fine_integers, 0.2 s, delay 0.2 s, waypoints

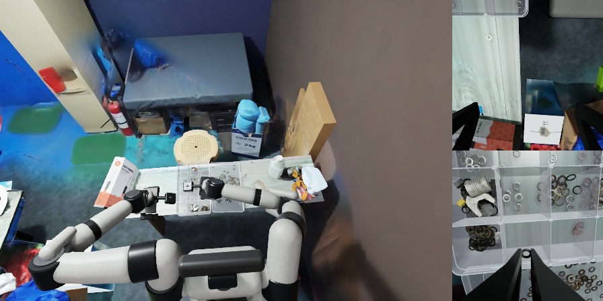R 392 71 84, 13 25 -96, 99 -5 12, 8. L 312 284 159, 2 0 -100, -100 0 -2, 89. Camera -87 -8 1194, 54 -3 -84, -8 -100 -1
39225,7125,8381,-21686,-21044,-4138,850,31208,28397,15929,-22099,22075,-193,8928

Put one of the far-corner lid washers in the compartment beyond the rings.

39515,7089,7876,-21787,-21127,-4151,187,31217,28387,15942,-22098,22057,-272,8899
